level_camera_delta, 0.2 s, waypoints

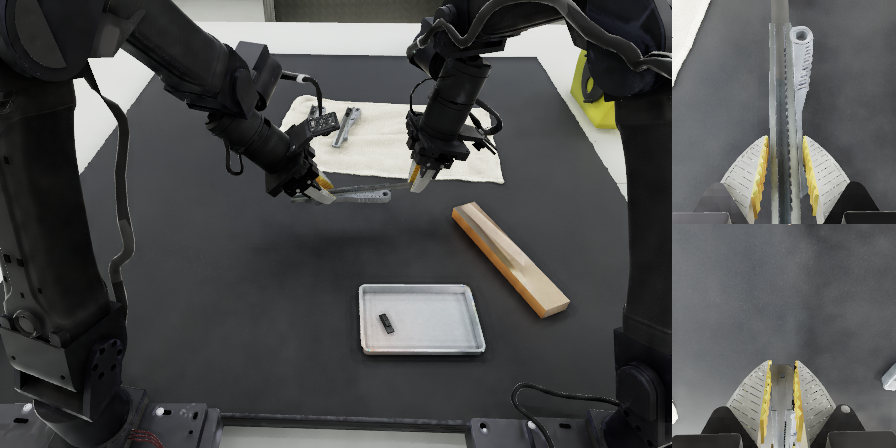R 124 432 551, -25 97 -5, 16 -1 -99, 12. L -14 430 527, 66 75 10, 14 1 -99, 22. Camera 509, 0 69 73, 100 0 0

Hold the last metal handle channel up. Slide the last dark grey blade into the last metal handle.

R502498500500500499518 L500500500500500499478
